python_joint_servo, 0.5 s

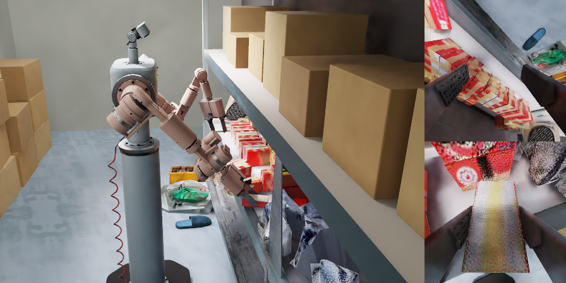R joints -47 88 11 -85 -5 97 93, 499 -193 28, 69 -25 -68, -34 -94 0, 61. L joints 47 72 82 106 -19 -134 -40, 429 406 161, 29 -3 -96, -64 74 -21, 82. Camera 85 -1768 893, 13 93 -34, 99 -14 0
right.servo_j([-0.818, 1.538, 0.191, -1.481, -0.080, 1.691, 1.629])
right.gripper.move(0.061)
left.servo_j([0.812, 1.257, 1.425, 1.844, -0.335, -2.345, -0.697])
left.gripper.move(0.082)

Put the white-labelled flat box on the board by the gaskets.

right.servo_j([-0.824, 1.543, 0.190, -1.464, -0.086, 1.681, 1.634])
right.gripper.move(0.078)
